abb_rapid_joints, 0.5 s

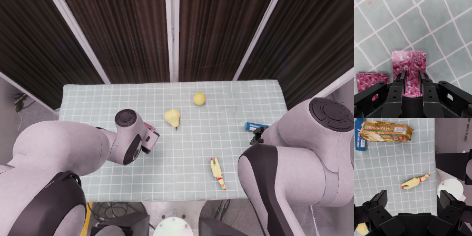R joints 0 -39 1 -154 1 113 45, 330 -241 299, -2 0 -100, -100 -1 2, 85. L joints -7 15 -3 -151 3 166 58, 419 173 19, 1 0 -100, -90 43 -1, 20. Camera 193 -7 902, 39 3 -92, 7 -100 0
T_ROB_R: MoveAbsJ [0.2,-39.4,1.1,-153.7,0.9,113.4,44.9], vmax, fine, tool0;
T_ROB_R: g_MoveTo 84.9;
T_ROB_L: MoveAbsJ [-6.5,14.9,-3.1,-150.7,2.5,166.2,58.1], vmax, fine, tool0;
T_ROB_L: g_MoveTo 19.9;

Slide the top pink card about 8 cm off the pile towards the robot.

T_ROB_L: MoveAbsJ [-6.0,11.9,-3.2,-148.8,2.3,160.4,58.9], vmax, fine, tool0;
T_ROB_L: g_MoveTo 20.1;
